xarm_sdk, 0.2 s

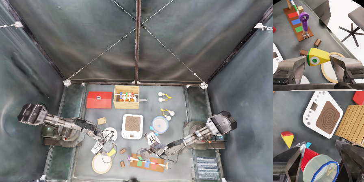R -60 -78 181, 40 42 -82, 70 43 56, 55. L -134 153 163, -44 -42 -79, -78 62 11, 51. Camera -226 7 1233, 43 -1 -90, 2 -100 2
right.set_servo_cartesian([-59.8, -78.3, 181.3, 145.5, -7.0, 126.3])
right.set_gripper_position(678)
left.set_servo_cartesian([-134.1, 152.9, 163.0, 172.2, -36.8, -123.8])
left.set_gripper_position(631)

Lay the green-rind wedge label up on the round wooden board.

right.set_servo_cartesian([-62.8, -85.6, 158.2, 155.8, -3.7, 123.3])
right.set_gripper_position(683)
left.set_servo_cartesian([-155.4, 164.7, 140.9, 176.4, -26.4, -127.0])
left.set_gripper_position(453)
